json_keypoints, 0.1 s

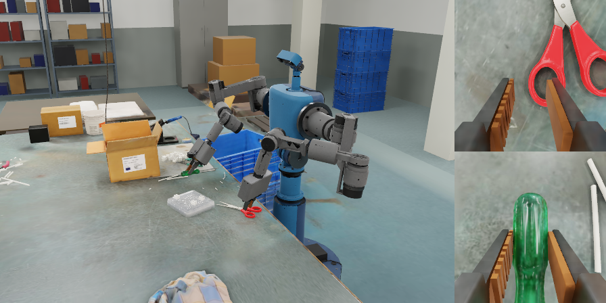R 494 -63 63, 61 7 -79, 11 -99 0, 22. L 367 331 52, 14 -28 -95, -88 -48 1, 21. Camera 942 1678 811, -32 -88 -34, -94 34 0
{"right": {"points": [420.2, -71.4, 157.4, 491.5, -42.8, 63.0, 496.0, -84.1, 63.0]}, "left": {"points": [349.3, 364.8, 165.9, 348.7, 321.4, 52.2, 384.4, 340.8, 51.9]}}

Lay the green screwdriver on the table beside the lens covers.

{"right": {"points": [428.9, -65.5, 155.5, 500.2, -43.2, 61.0, 503.6, -62.9, 61.0]}, "left": {"points": [349.2, 364.7, 166.0, 349.0, 321.3, 52.4, 384.1, 340.3, 52.0]}}
